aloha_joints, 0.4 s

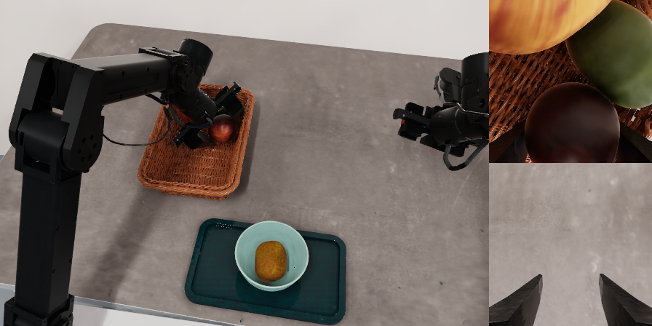R joints 4 98 74 -32 -15 13, 437 -237 123, 51 28 -82, 0 -95 -32, 46. L joints -15 124 94 -35 17 -57, 475 124 38, 29 -39 -87, 55 -68 49, 59. Camera -130 -2 702, 62 9 -78, 14 -99 0
[-0.266, 2.165, 1.636, -0.604, 0.305, -0.990, 0.67, 0.064, 1.717, 1.300, -0.564, -0.260, 0.221, 0.52]

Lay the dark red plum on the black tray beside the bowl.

[-0.268, 2.106, 1.645, -0.672, 0.293, -1.013, 0.21, 0.064, 1.717, 1.300, -0.564, -0.260, 0.221, 0.53]
